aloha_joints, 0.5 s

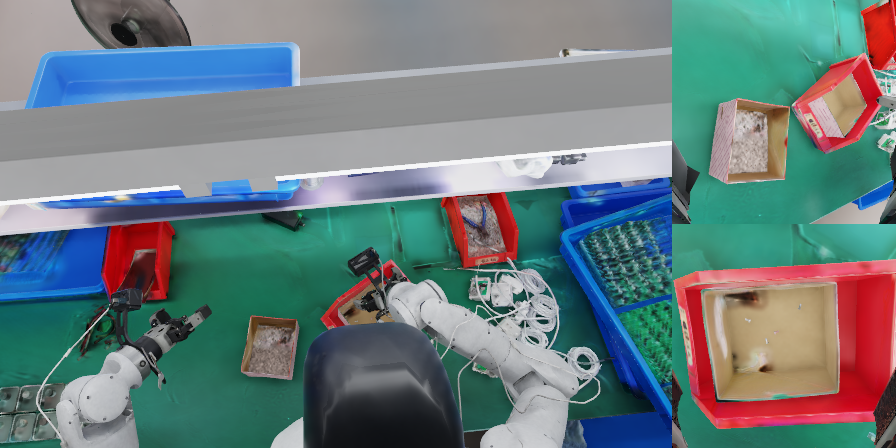R joints -46 -53 43 -122 -51 30 87, 411 -93 199, 46 24 -86, 48 -88 1, 120. L joints 104 -55 -134 -133 -1 14 -73, 358 321 345, 71 -49 -50, -11 -78 61, 120. Camera 69 24 1305, 43 -3 -90, -10 -100 -1
[1.815, -0.955, -2.336, -2.316, -0.022, 0.245, -1.274, 1.00, -0.798, -0.929, 0.749, -2.121, -0.885, 0.523, 1.515, 1.00]

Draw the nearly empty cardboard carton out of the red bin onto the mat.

[1.884, -0.912, -2.422, -2.296, -0.152, 0.252, -1.256, 1.00, -0.617, -0.949, 0.571, -2.075, -0.815, 0.620, 1.514, 1.00]
